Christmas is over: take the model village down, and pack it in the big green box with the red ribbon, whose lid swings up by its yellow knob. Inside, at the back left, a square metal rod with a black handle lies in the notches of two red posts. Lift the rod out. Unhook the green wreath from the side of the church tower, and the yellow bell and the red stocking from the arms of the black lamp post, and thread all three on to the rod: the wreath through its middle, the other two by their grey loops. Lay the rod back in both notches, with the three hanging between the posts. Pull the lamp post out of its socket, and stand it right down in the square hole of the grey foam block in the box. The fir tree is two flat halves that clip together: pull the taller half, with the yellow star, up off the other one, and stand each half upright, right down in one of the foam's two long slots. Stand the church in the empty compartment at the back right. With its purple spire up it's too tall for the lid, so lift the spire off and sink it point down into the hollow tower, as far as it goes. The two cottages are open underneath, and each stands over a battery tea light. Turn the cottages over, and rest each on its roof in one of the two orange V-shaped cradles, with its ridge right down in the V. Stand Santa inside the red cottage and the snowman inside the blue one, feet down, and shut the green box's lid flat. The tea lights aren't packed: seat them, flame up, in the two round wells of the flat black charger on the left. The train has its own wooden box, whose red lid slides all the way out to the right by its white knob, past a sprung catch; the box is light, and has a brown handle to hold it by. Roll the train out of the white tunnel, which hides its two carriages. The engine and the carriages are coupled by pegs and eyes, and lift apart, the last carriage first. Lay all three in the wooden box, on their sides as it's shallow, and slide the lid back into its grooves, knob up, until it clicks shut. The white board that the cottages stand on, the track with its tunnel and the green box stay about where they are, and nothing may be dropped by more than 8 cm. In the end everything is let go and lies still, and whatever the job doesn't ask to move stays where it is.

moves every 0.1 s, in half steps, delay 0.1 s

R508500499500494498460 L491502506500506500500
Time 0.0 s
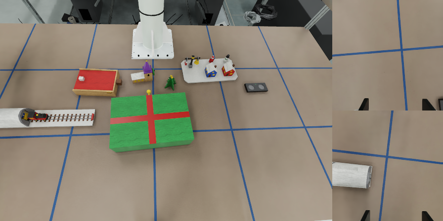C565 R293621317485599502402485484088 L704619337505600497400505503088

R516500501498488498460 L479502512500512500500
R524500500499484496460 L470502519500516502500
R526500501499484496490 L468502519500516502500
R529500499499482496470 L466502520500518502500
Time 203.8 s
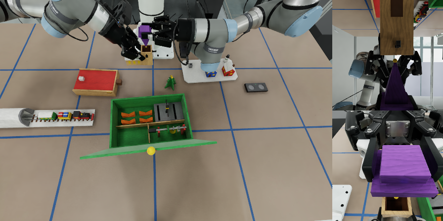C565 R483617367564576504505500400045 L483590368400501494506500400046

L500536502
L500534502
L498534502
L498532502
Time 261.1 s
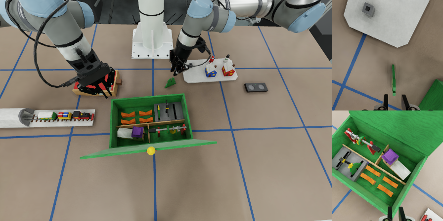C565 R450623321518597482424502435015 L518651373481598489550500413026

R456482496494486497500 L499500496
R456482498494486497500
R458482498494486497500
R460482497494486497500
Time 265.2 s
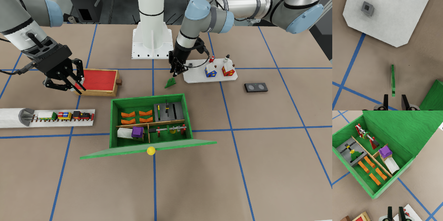C565 R431615320527594479439500420015 L517653372482598490550500413026

L495526495
L494524497
L494524497
L494522497
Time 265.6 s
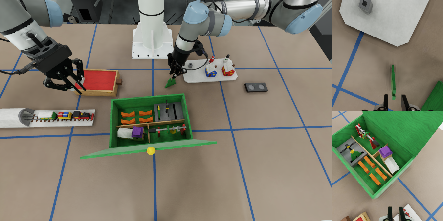C565 R431615320527594479439500420015 L517656372482598490550500413026

L496522497
L496520497
L496518497
L496516497
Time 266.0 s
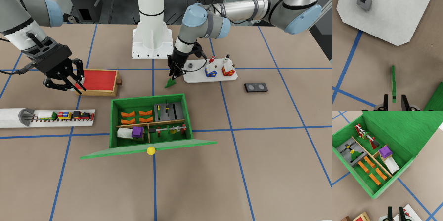C565 R431615320527594479439500420015 L516658371482598490550500413026

L496514497
L498514498
L498512498
L498512500
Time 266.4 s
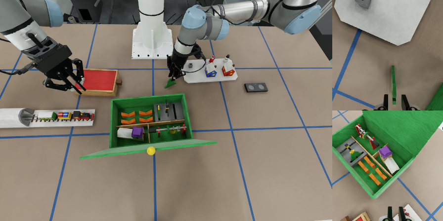C565 R431615320527594479439500420015 L516659371482598490550500413026

L498512500
L498510500
L498510500
L498510498
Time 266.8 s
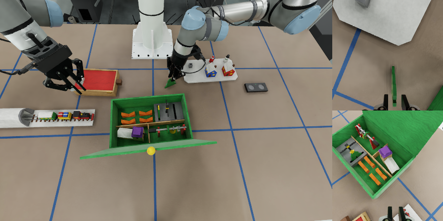C565 R431615320527594479439500420015 L516661371482598490550500413026

L498510498
L498510498
L498510498
L498510500
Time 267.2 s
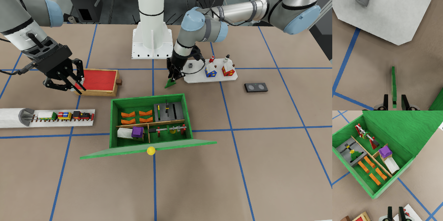C565 R431615320527594479439500420015 L516662371482598490550500413026

L498510500
L498508500
L498506500
L498504500
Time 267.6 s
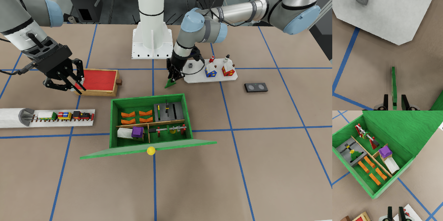C565 R431615320527594479439500420015 L515662371482598490550500413026

L500502500500498500474
L500502500500498500474
L500502500500498500474
hold
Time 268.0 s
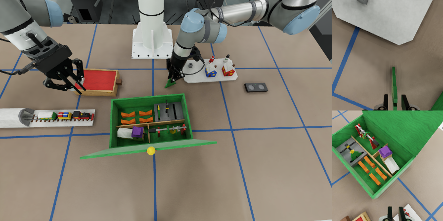C565 R431615320527594479439500420015 L515663371482598490550500414017

L500500500500500500483
L500500500500500500494
L500500500500500500494
L500500500500500500494
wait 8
L500474500
L500450500
L501426494500508500494
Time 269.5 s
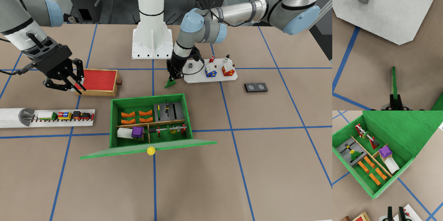C565 R431615320527594479439500420015 L515662371482598490551500414006

L501408486500514500494
L503402474500530500494
L505400464500544500494
L504400456500554500494
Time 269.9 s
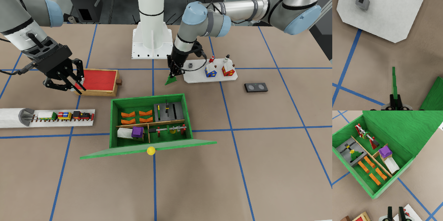C565 R431615320527594479439500420015 L515651369482598491544500410006

L505402452500560500494
L505404448500564500494
L505406448500566502494
L506416446500566502494
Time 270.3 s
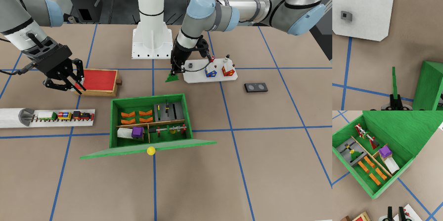C565 R431615320527594479439500420015 L516640364480598496519500402006

L506424444500566502494
L506440446500564500494
L507456448500560500494
L506468454500550500494
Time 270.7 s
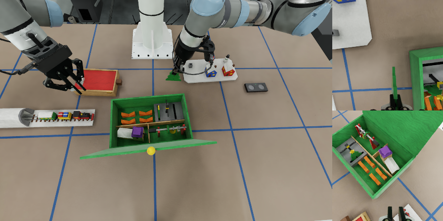C565 R431615320527594479439500420015 L517632357480598502492500400006

L506478456500548500494
L506486454500548500494
L506492458500544500494
L506494456500546500494
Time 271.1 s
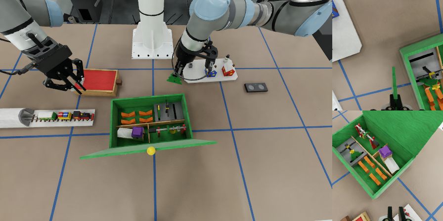C565 R431615320527594479439500420015 L517630352480598506472500404006

L506496456500546500494
L505496460500542500494
L506498458500544500494
L506498456500546500494
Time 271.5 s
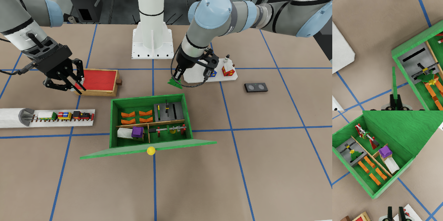C565 R431615320527594479439500420015 L518630348482598510454500411006

L506498458500542500494
L506498456500544502494
L506498454500546502494
L506498458500542502494
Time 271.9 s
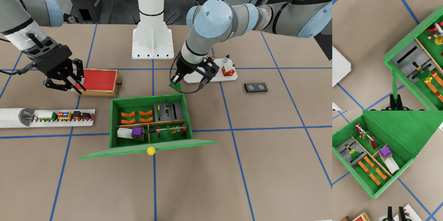C565 R431615320527594479439500420015 L518630343484598513439500421006

L506496456500544500494
L506496456500546500494
L506496458500542500494
L506496456500544500494
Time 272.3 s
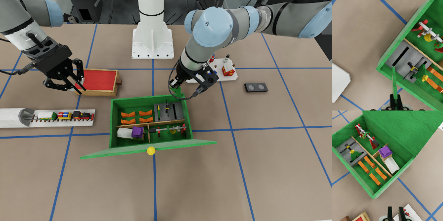C565 R431615320527594479439500420015 L519630338486598516425500434006

L506498454500546500494
L506498458500542500494
L506498456500544500494
L506498456500546500494
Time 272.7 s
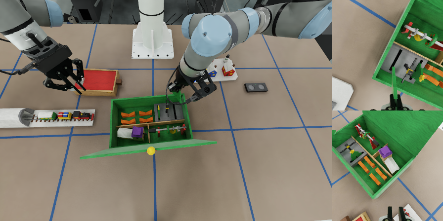C565 R431615320527594479439500420015 L519630333490598518414500449006

L505496460500542500494
L505504460500544500494
L505510460500546500494
L505514462500542500494
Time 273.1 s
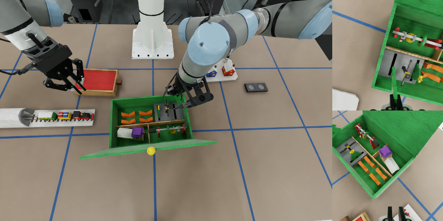C565 R431615320527594479439500420015 L520630328493598520406500466006

L505522472500534500494
L503530482500526500494
L502538490500520500494
L501542496500516500494
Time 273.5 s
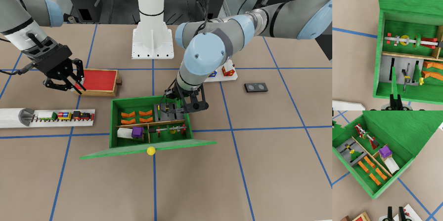C565 R431615320527594479439500420015 L521633325496598521402501479006

L498544500500514502494
L500542502500512502494
L500540502500510500494
L502538502500508500494
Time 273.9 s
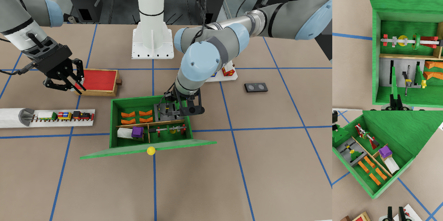C565 R431615320527594479439500420015 L520638325497598521401500484006

L502532502500506500494
L501530504
L501526504
L501524506
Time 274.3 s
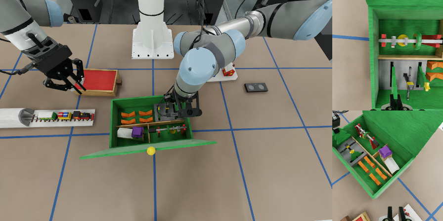C565 R431615320527594479439500420015 L520642325497598521401500487006

L501522506
L501522506
L501520504
L503518505
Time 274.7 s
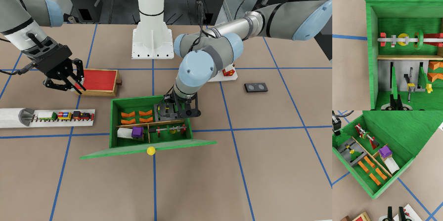C565 R431615320527594479439500420015 L520644326497598521401500487006

L503516505
L501514504
L501512504
L501512504
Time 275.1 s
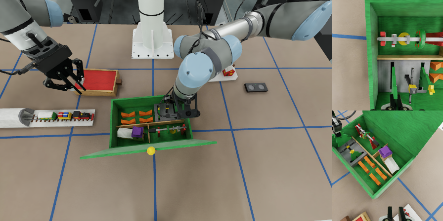C565 R431615320527594479439500420015 L520646326497598521401500487006

L502512502
L502510502
L502510502
L502510502
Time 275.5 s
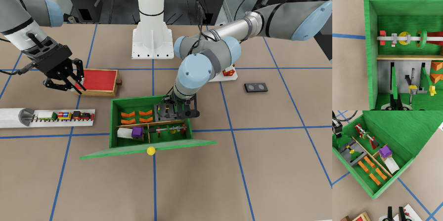C565 R431615320527594479439500420015 L520647327497598521401500487006

L502510502
L502510502
L502510502
L502510502
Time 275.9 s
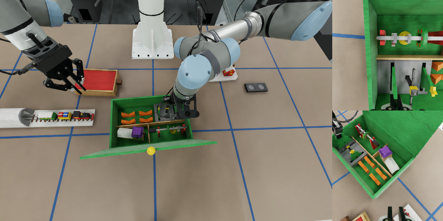C565 R431615320527594479439500420015 L520648327497598521401500487006

L501510504
L502508502
L502506502
L502504502
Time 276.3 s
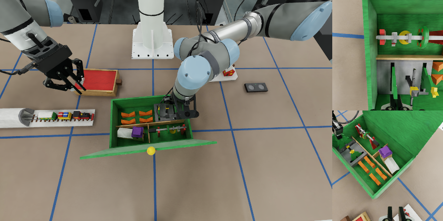C565 R431615320527594479439500420015 L520649327497598521401500487006

L502504502
L502502500
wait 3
L502506500
L500510500
L500514502
L500516502502500500494
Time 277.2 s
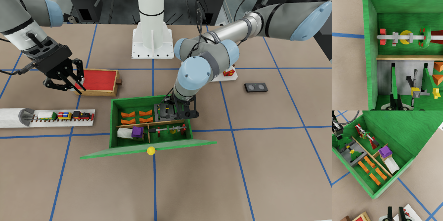C565 R431615320527594479439500420015 L520650327497598521401500487006

L500516502
L500516502
L500514502
L500510502
